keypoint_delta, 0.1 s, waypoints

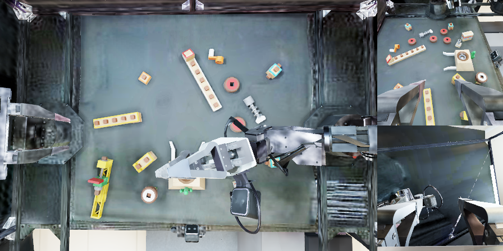R -30 314 -55, -85 -48 -23, 43 -87 23, 51. L -253 393 1, 79 62 -2, -3 0 -100, 43. Camera 700, -2 100 4, 100 2 0

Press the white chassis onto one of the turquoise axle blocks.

R493539515486516553481527604 L504500500499502498498501507
